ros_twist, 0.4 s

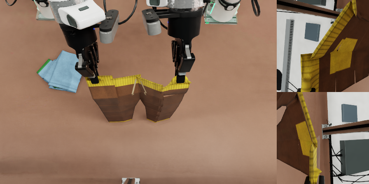R 654 -101 505, 51 13 -85, 86 -6 50, 12. L 662 135 542, 64 5 -77, -76 -8 -64, 12. Camera 873 28 1040, -32 -1 -95, -2 100 0

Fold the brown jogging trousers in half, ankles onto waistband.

right_twist: {linear: {x: 0.069, y: -0.036, z: 0.003}, angular: {x: -0.09, y: -0.12, z: -0.02}}
right_gripper: {position: 0.000}
left_twist: {linear: {x: 0.069, y: -0.030, z: -0.004}, angular: {x: 0.01, y: -0.12, z: -0.10}}
left_gripper: {position: 0.000}
